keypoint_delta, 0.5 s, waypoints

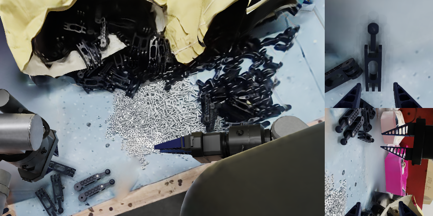R -3 868 183, -95 31 -6, -31 -95 -2, 40. L -271 936 167, 0 100 0, 29 0 96, 35. Camera 998, 0 95 31, 100 0 0

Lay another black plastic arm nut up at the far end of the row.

R500500500501504500499496500 L486500502505500503495500497
